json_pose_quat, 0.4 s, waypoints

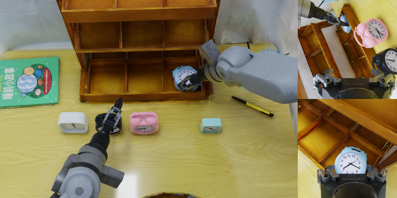R 645 -118 50, 36 33 -87, 64 -77 -3, 85. L 468 112 179, 88 -24 -41, -30 41 -86, 101. Camera -1 20 1167, 45 0 -89, -1 -100 0
{"right": {"position": [0.645, -0.118, 0.050], "rotation": [0.099, -0.911, -0.326, -0.235], "gripper": 0.085}, "left": {"position": [0.468, 0.112, 0.179], "rotation": [0.394, -0.398, 0.740, -0.372], "gripper": 0.101}}

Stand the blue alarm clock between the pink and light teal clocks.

{"right": {"position": [0.637, -0.124, 0.082], "rotation": [0.098, -0.912, -0.323, -0.234], "gripper": 0.044}, "left": {"gripper": 0.102}}
